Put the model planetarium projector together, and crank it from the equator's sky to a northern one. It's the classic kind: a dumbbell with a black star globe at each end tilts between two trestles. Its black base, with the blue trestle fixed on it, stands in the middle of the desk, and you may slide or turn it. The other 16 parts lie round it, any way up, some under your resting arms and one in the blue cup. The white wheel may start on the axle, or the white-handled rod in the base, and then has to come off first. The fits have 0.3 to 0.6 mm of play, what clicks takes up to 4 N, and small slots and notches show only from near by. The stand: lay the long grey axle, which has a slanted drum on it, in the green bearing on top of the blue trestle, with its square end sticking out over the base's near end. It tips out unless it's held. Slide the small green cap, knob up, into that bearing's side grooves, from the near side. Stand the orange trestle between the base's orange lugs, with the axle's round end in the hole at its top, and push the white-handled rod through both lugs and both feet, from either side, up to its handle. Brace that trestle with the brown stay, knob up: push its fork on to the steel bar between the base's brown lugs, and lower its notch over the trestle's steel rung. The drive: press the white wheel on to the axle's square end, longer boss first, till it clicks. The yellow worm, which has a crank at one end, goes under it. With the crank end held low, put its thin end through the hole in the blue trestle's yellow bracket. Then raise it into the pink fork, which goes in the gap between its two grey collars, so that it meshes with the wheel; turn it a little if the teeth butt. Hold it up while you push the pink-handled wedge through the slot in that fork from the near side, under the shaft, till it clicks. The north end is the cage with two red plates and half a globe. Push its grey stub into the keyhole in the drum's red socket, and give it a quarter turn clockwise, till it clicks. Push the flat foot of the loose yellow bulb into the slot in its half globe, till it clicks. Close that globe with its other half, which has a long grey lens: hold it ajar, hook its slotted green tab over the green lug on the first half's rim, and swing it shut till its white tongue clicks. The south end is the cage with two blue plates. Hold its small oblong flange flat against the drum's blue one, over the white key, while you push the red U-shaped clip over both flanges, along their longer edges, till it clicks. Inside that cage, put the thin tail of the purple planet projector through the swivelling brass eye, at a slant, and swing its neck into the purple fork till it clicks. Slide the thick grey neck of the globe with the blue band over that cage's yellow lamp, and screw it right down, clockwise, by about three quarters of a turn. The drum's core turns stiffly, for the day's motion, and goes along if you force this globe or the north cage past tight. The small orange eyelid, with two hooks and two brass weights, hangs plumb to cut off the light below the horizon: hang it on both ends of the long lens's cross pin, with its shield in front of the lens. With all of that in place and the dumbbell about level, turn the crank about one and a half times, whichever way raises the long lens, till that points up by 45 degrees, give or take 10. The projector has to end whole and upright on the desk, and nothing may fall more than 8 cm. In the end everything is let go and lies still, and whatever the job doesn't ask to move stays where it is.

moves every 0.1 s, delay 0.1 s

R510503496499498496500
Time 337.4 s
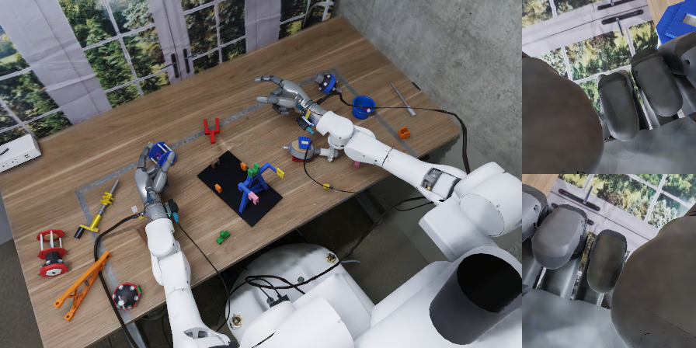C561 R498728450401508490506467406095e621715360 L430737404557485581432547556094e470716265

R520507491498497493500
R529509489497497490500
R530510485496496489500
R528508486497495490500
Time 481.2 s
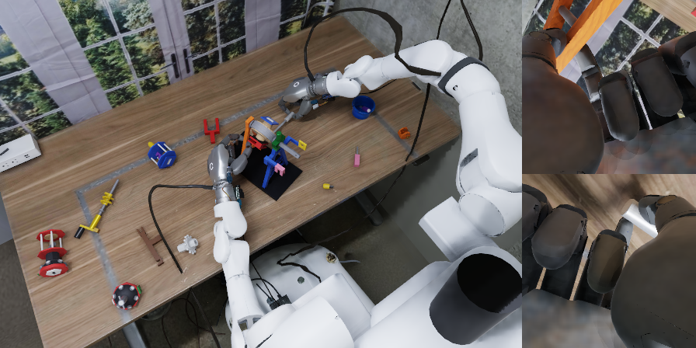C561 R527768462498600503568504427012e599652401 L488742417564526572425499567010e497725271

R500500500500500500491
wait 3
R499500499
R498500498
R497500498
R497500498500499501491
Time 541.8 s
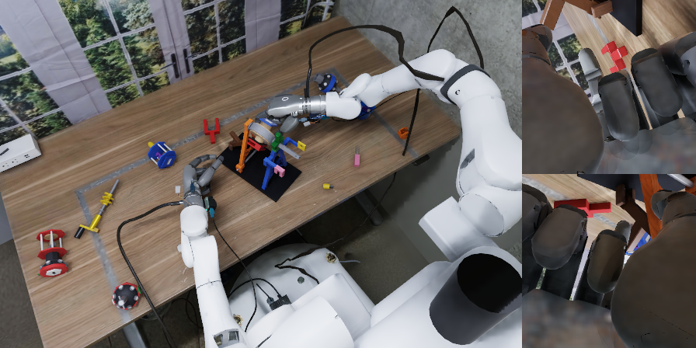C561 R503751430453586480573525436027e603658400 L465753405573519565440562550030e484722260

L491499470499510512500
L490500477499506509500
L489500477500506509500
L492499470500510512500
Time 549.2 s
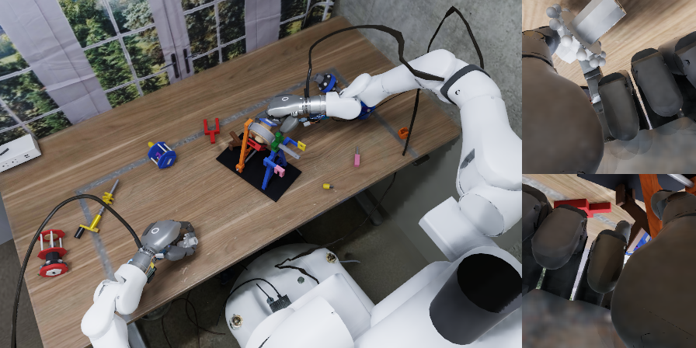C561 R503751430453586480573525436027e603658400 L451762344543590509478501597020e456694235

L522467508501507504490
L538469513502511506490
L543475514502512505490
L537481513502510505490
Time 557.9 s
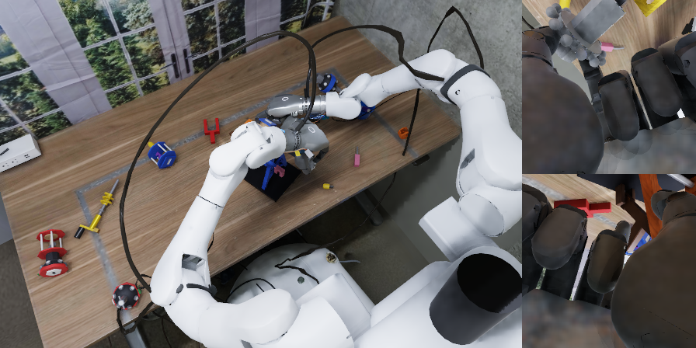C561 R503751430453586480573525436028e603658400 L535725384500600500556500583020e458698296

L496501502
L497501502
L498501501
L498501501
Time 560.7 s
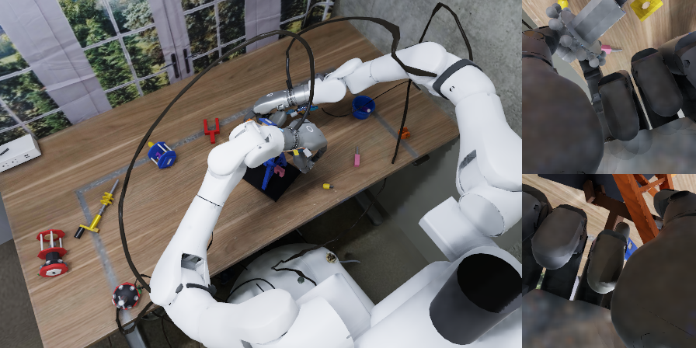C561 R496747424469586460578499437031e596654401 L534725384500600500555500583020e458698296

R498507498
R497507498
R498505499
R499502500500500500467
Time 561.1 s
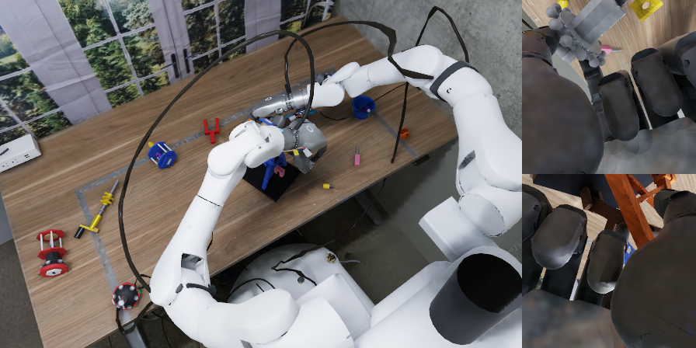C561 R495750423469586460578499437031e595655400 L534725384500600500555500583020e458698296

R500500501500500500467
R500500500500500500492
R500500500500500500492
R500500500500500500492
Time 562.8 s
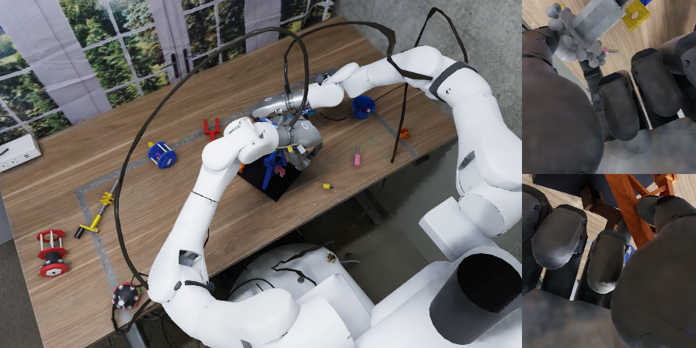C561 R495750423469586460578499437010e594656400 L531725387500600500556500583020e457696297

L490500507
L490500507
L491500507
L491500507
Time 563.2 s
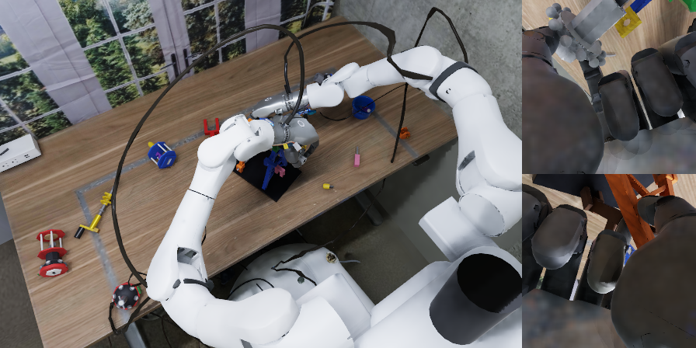C561 R495750423469586460578499437010e594656400 L529725389500600500556500583020e457695298

L491500507
L490500507
L490500507
L491500507
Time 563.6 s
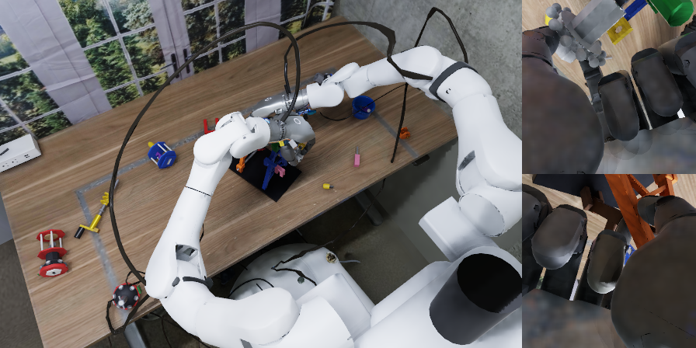C561 R495750423469586460578499437010e594656400 L526725391500600500556500583020e457694299

L491500507
L492500506
L494500504
L495500503
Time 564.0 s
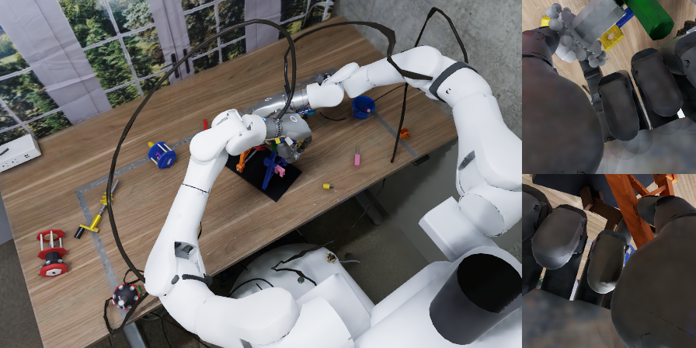C561 R495750423469586460578499437010e594656400 L524725392500600500556500583020e456693300

L495500503
L495500503
L495500504
L495500503
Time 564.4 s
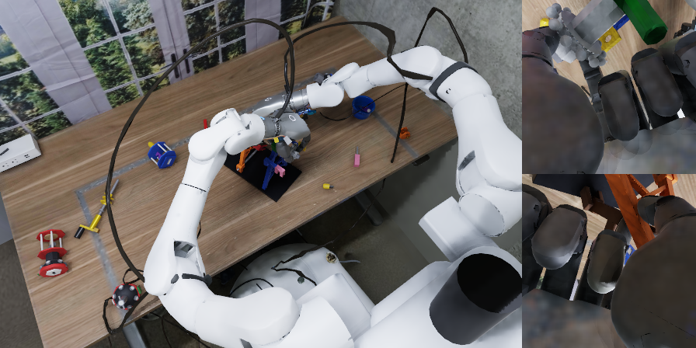C561 R495750423469586460578499437010e594656400 L524725393500600500556500583020e456692300

L495500504
L494500504
L494500505
L494500504
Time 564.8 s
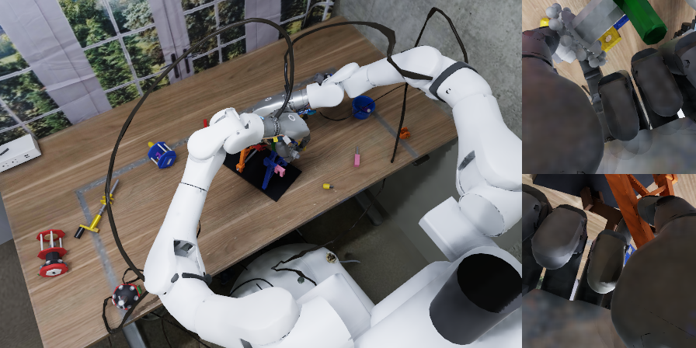C561 R495750424468586460578499437010e594656400 L524725393501600500556500583020e456692301

L494500504
L494501504
L494501504
L494500504
L494500504
L494500504
L494500504
L496500502494499507490
L498500501488499511490
L498500502486499513490
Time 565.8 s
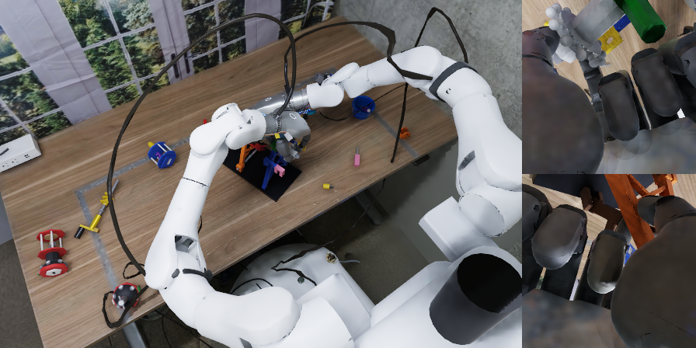C561 R495750424468586460578499437010e594656400 L523725393496600494556507583020e457690304

L497500503486499513490
L497500503486500513490e506463534
L497500503486500513490e508458534
L497500502486500514490
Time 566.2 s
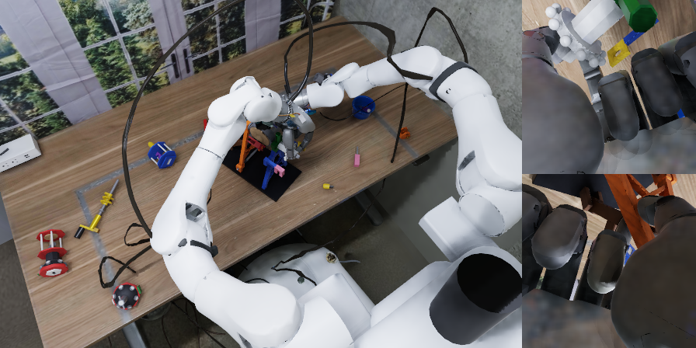C561 R495750424469586460578499437010e594656400 L523725393480594474552533579020e461679317

L497500502486500514490
L497500503486499513490e526463531
L498500503486499513490e531461530
L497500503486500514490
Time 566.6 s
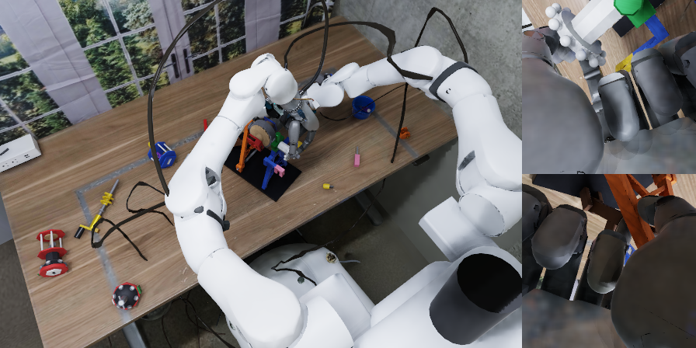C561 R495750424469586460578499437010e594656400 L523725393465582456545556569020e471666330

L497500502486500513490
L497500502492500508490
L496500503498500505490
L497500502
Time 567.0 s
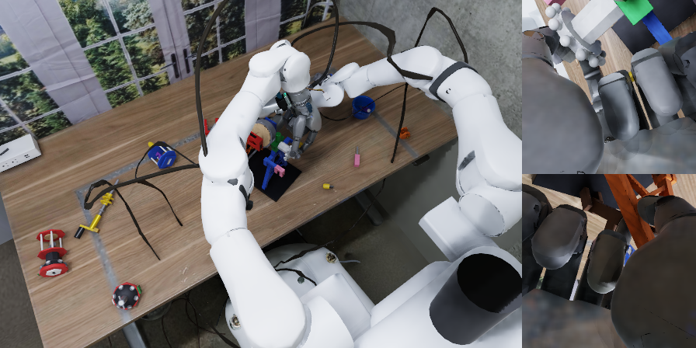C561 R495750423469586460578499437010e594656400 L523725393455570444537571559020e485655338

L497500502
L497500502
L497500502
L497500502
L497500502
L498500500
L500500499
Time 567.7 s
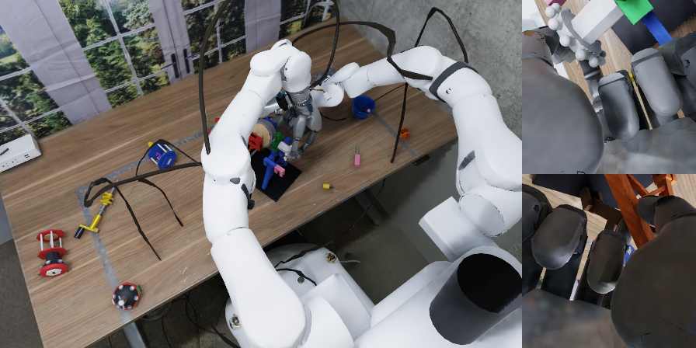C561 R495750424469586460578499437010e594656400 L523725393454569444537572559020e485654338

hold
Le499493500
Le499493500
hold
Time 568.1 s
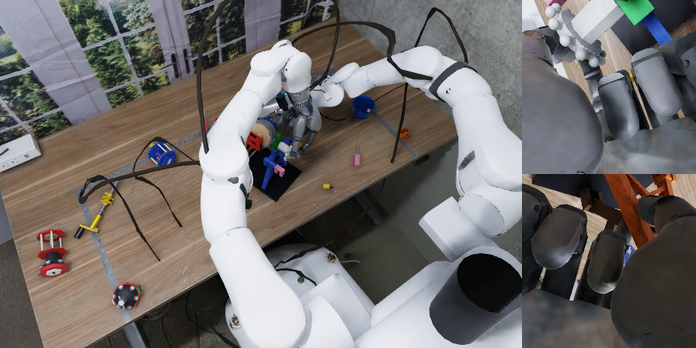C561 R495750423469586460578499437010e594656400 L523725393455569444536572560020e485654338

hold
R500500500500500500521 L500500500500500500521
R500500500500500500521 L500500500500500500521
R500500500500500500514 L500500500500500500515
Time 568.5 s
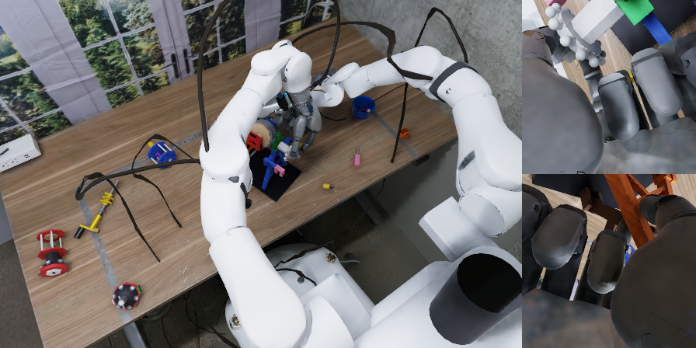C561 R495750423468586460578499437018e594656400 L523725393454569444536572560027e485653338

hold
hold
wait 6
R503497504 L507499499
R505494507 L514498498
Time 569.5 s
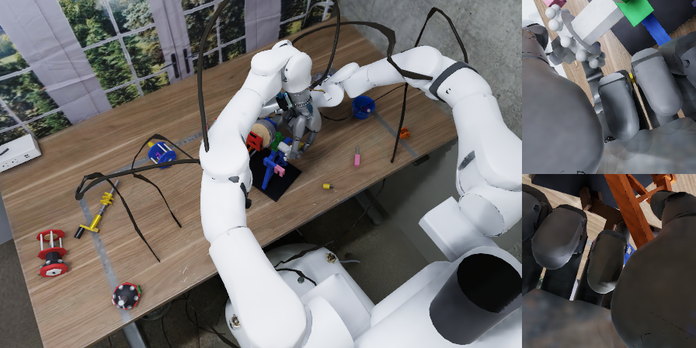C561 R495750423469586460578499437026e595655400 L524725393454569444535572560036e484652338

R509488513 L521491496500499497500
R512483516 L524484495501497495500e491481498
R519476517499500500500 L512479498502493490500e476477493
R524471516497499500500 L494479500502490490500
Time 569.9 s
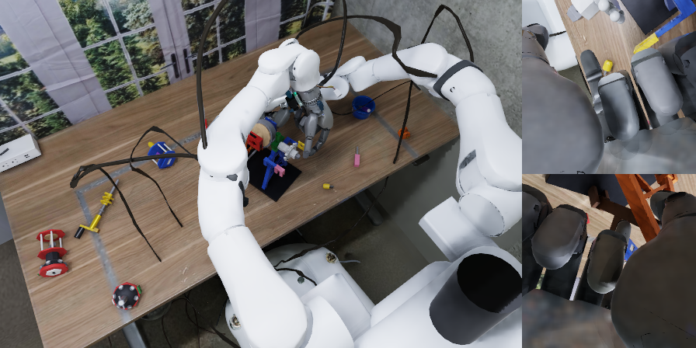C561 R500746427469586459578498438026e598654401 L533721391462573442539569561036e482650337

R525469511496498500500 L486483502501487489500
R525471506496498499500 L493483503501488488500
R517480502497498499500 L497488502501493491500e482490490
R518480499496498500500 L495490504501492491500e483489489
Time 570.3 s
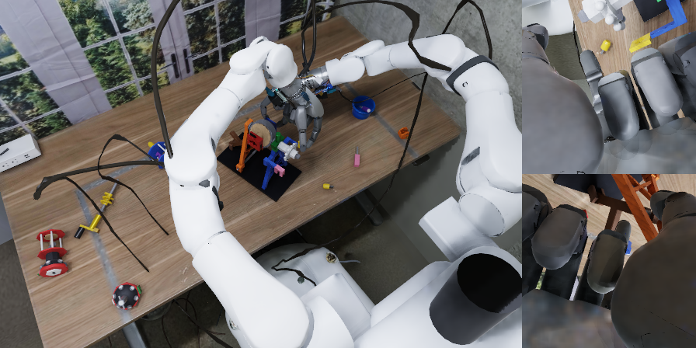C561 R511734430472584453580493440026e604649401 L530713392487578439539561569036e468646332

R524478496494497499500 L489490506502490492500
R519482500496499499500 L489493505501491494500
R518483496496498499500 L492491505501491493500
R524482490494497499500 L492488508502489490500
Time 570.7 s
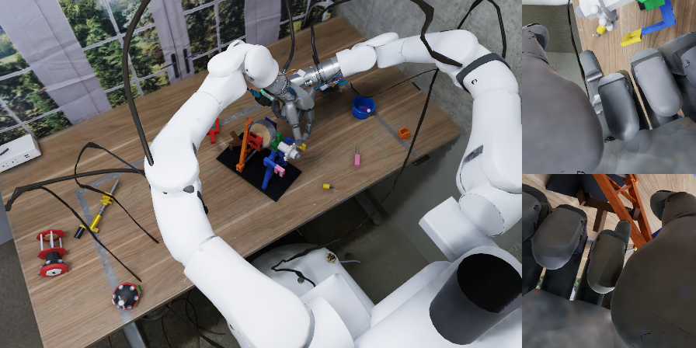C561 R519728428476581446582487444026e609646400 L527709395503580440536556575036e461644327

R520486494496498499500 L490491507501491493500
R520488491495497499500 L489492507501490493500
R524486484493496499500 L489490509502488491500
R520491489495498499500 L487493507501490493500
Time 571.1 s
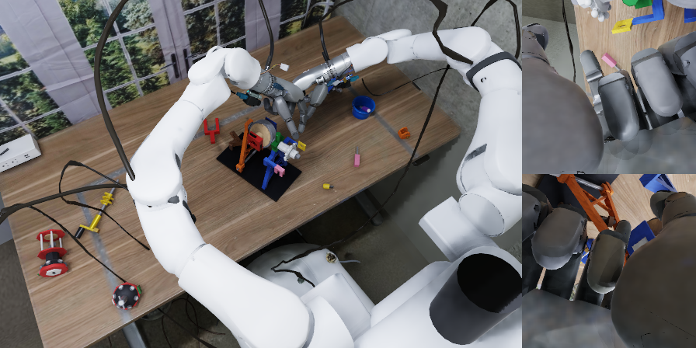C561 R529723423480576438584480449026e614644399 L522705399522579443530550581036e455646322

R519494486495498499500 L486495507501490493500
R522494479494496499500 L484493510502488492500
R519497484495497499500e518502495 L484495508501490494500
R515499484495498499500e518504495 L482496509501489494500
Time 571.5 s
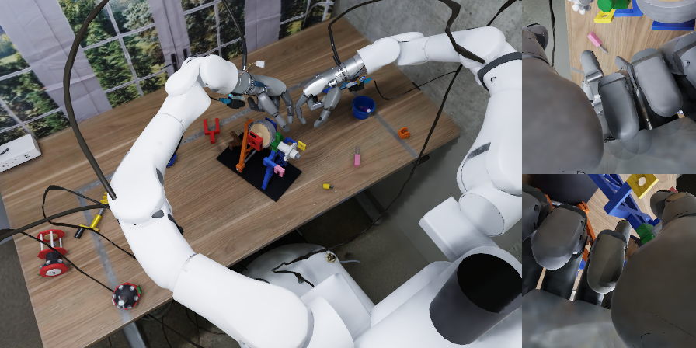C561 R538722416485572432585475455026e620644398 L515703403537578449521546586036e449648315

R515500479495498500500 L477495512502486493500
R512503479496497499500 L467498514502483493500
R508504485497498499500 L466499512501483493500
R503502492 L479501506500489495500
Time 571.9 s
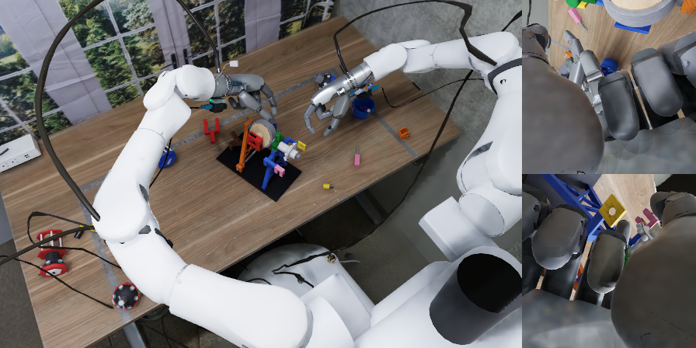C561 R542723409488568427586471459026e625645396 L504701408555574461506543590036e444650308

R502501498 L479503506501490497500
L474503508502487496500
Re505505498 L474503506501488497500
Re506505498 L473506504500489497500
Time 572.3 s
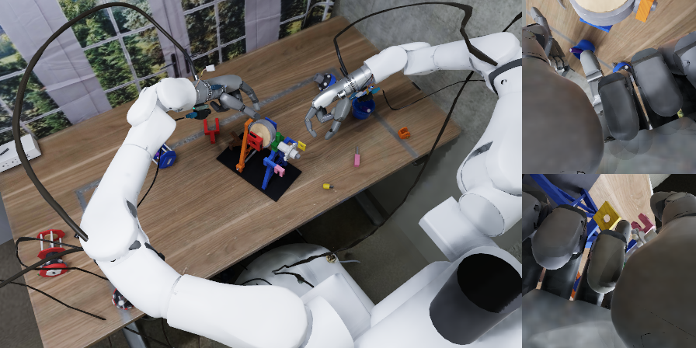C561 R543724408488567427586470459026e626645396 L496702411563572471495541591036e441651302

R498498500 L472506505501488497500
R498498500 L469508505501488498500
L470509502500488498500
L469510502500488498500
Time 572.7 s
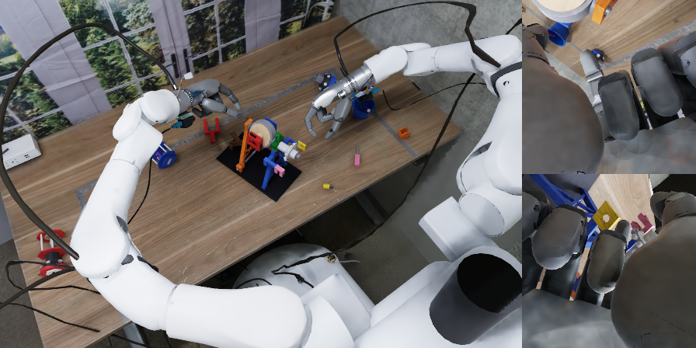C561 R543723408488567427586471459026e627646396 L484704414569570483481541589036e438653296

L467512501500487499500
L467513500501488499500
L468513498501488499500
Re504504498 L467515497500488500500
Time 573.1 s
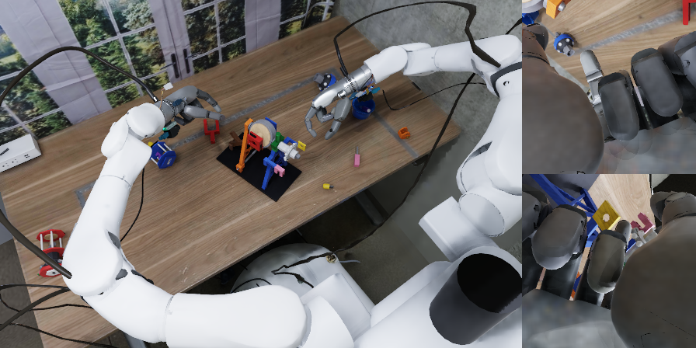C561 R543723408488567427586471459026e627646396 L470708415572569496466540585036e436655290

Re505505498 L481510497499493500500
L481511496499493500500e499508490
R499499499 L475513496500491500500e499509487
L466516494500489501500
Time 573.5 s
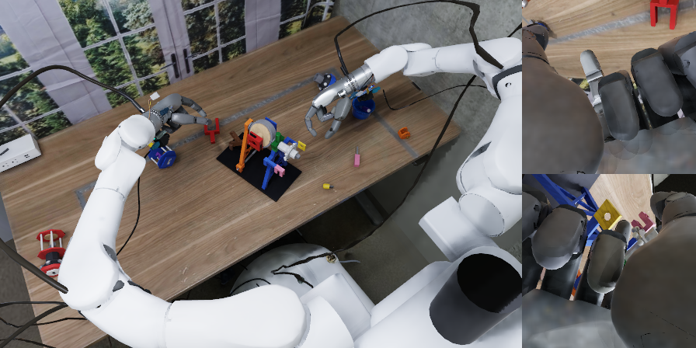C561 R543723409488567427586471459026e628647395 L460713414572569505456540580036e435657285

L480511496500493501500
L481511495500493501500
L476514493500491501500
L468518490499489502500
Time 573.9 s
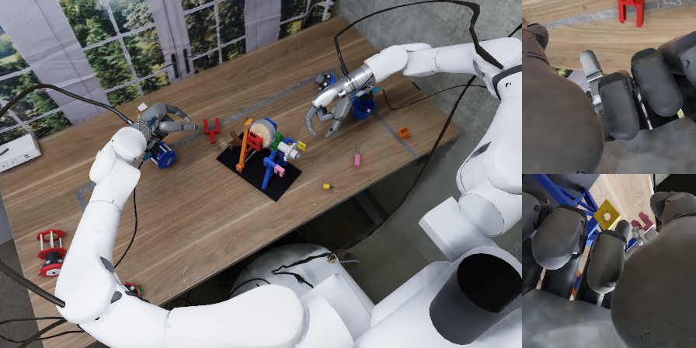C561 R543723409488567427586471459026e628647395 L449717412570570515445539574036e435658281

L481513493499494501500
L483513492499495501500
L476515490500492502500
L469519487499489503500
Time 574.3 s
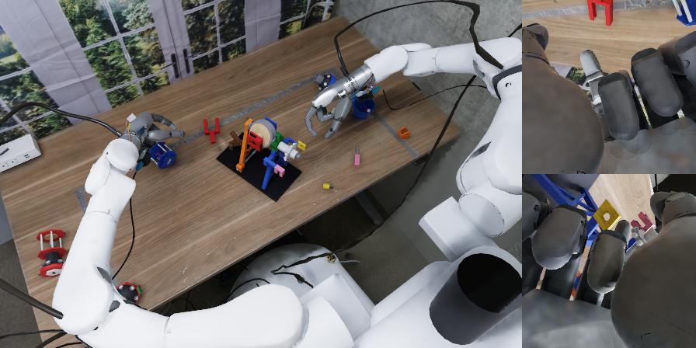C561 R543723409488567427586471459026e628647395 L437723409565572524435537566036e434659276

L483515490499494501500
Re504504499 L485514490499495501500
Re504505498 L478516488499492503500
L471520484498490504500
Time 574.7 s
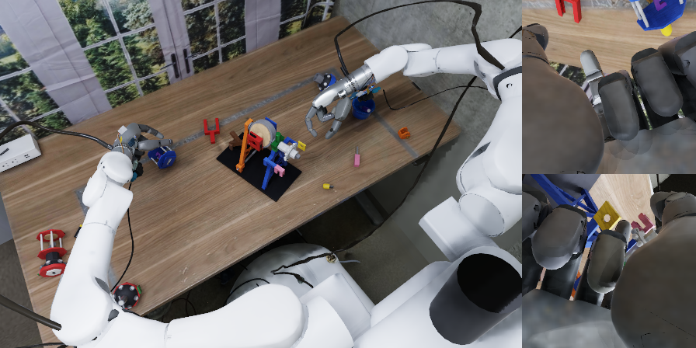C561 R543723409488567427586471459026e629648395 L429727406561574529428536560036e434660273

L484514489499495502500
L485513488499495502500
L478515485499492503500
L473520481498491504500
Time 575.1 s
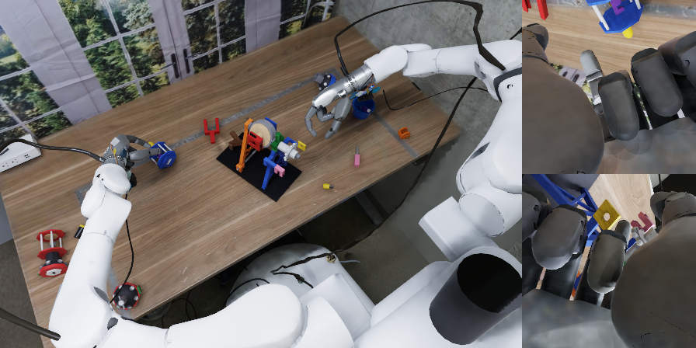C561 R543723409488567427586471459026e629648395 L420732401554577534421533551036e434661269

L485515487499495502500
L486514487499495503500e502507492
L480516484499493504500
L475519479498491505500
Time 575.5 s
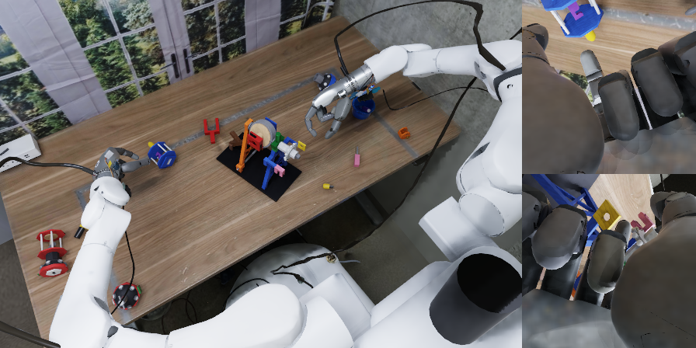C561 R543723409488567427586471459026e629648395 L411738396547580538415530543036e435663266

L485513486499495503500
L488512486499495503500
L482515482498493505500
L478520476497492505500
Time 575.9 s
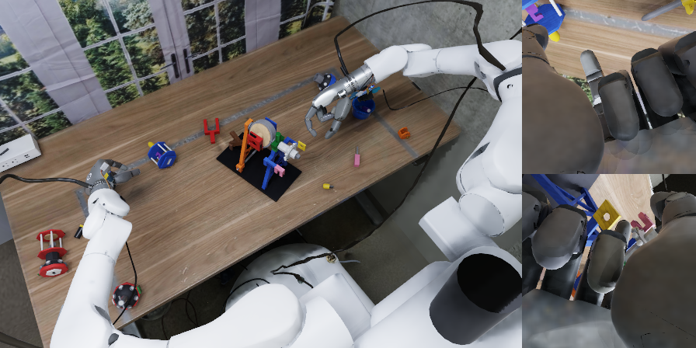C561 R543723409488567427586471459026e629648395 L402744389537583542408524532036e435664263

L488515484498495503500
L489515483498495504500
L485516479498494506500
L481520474497493506500
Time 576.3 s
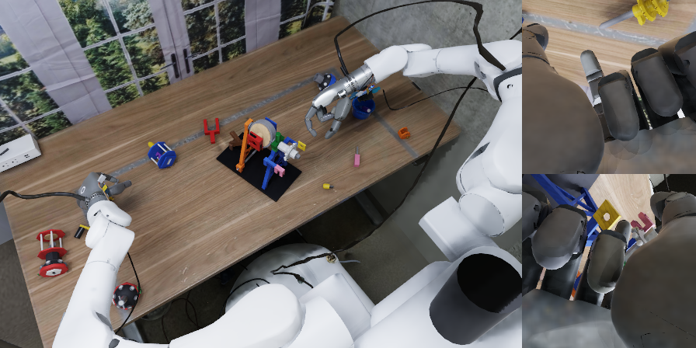C561 R543723409488567427586471459026e629648395 L394749381527586543404518524036e436665260

L489515482498495504500
L493513485498496504500
L493513485498496504500
L493515484498496504500
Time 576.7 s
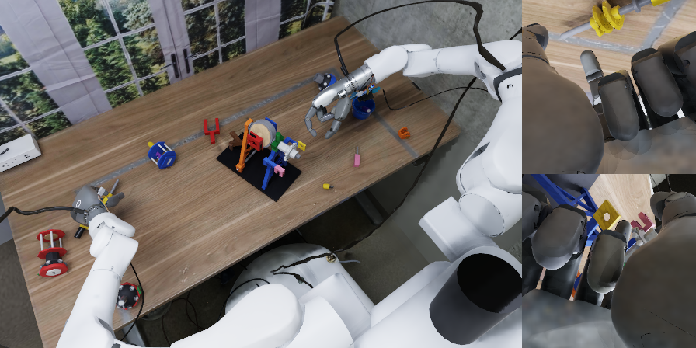C561 R543723409488567427586471459026e629648395 L389754375518589542402512516036e436666259

L495513486498497503500
L497510489498498502500
L498509492499498502500
L499508494499498502500
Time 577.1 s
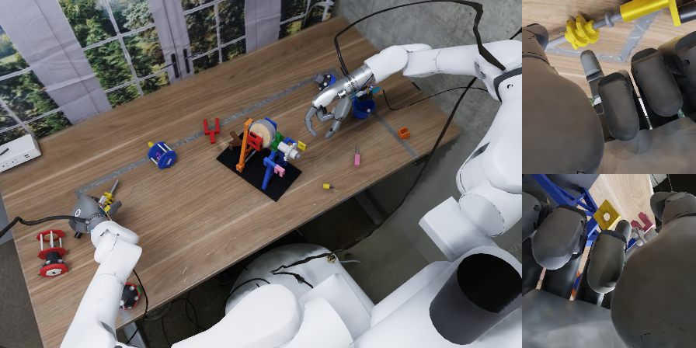C561 R543723409488567427586471459026e629648395 L387757371513590542401508513036e436667258

L501510494
L502508495499499501500
L501508495500499502500
L502508496500499502500
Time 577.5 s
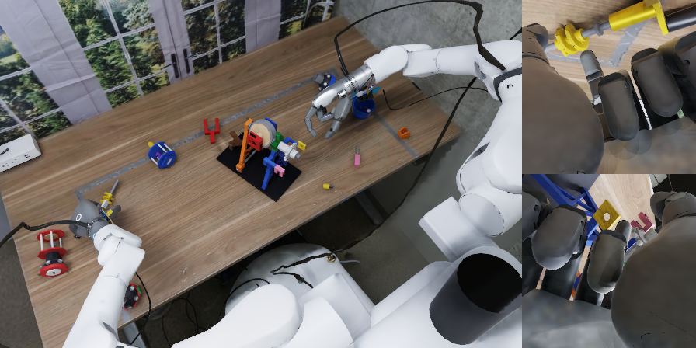C561 R543723409488567427586471459026e629648395 L386760368509591541401506510036e437668258

L503507498
L502504499
hold
hold
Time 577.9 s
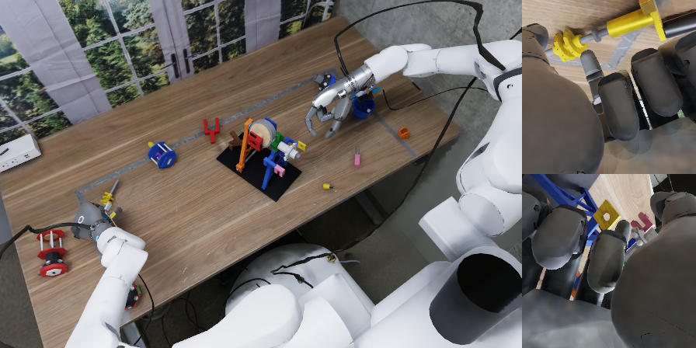C561 R543723409488567427586471459026e629648395 L386761368508591541401505510036e437669258

hold
L494502496499503502500
L487503493498506504500
L476505486497509507500
L471506483496511508500
L479506485497506505500
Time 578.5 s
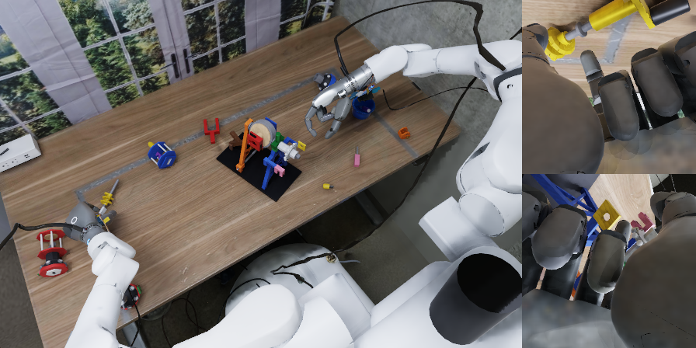C561 R543723409488567427586471459026e629648395 L381762366506592538402497521036e437669257

L483507488498505504500
L486508492498507505500
L489507492498504503500
L494510495498502501500
